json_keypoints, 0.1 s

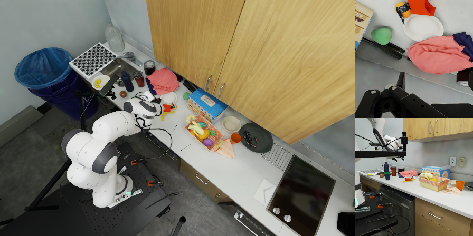R 538 307 260, 64 29 -71, -58 79 -19, 87. Camera 222 -325 1277, 30 35 -89, 77 -64 1
{"arm": {"points": [461.5, 271.9, 345.7, 569.1, 264.4, 270.5, 507.2, 349.7, 250.2]}}

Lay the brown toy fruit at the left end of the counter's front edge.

{"arm": {"points": [430.3, 278.2, 310.3, 533.1, 276.2, 228.4, 464.0, 357.0, 210.6]}}
